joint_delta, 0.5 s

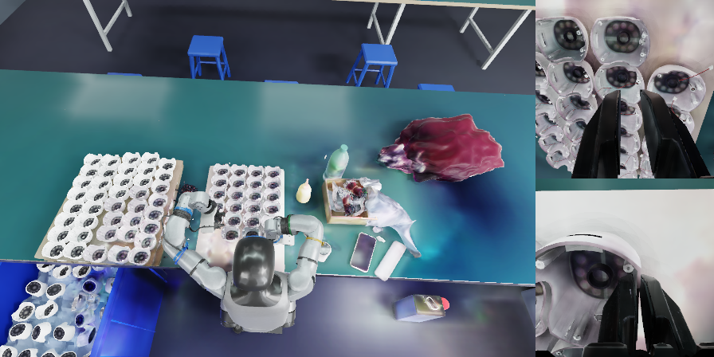R joints -100 -33 90 -15 -92 -70 2, 222 -47 27, 9 -3 -100, -100 0 -9, 4. L joints -102 75 -88 23 -24 -77 -88, 262 168 159, -1 -24 -97, 0 97 -24, 14. Camera -192 -15 1181, 54 0 -84, 3 -100 3

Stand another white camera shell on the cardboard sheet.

R501505514530451516452496 L500500500500500500500499
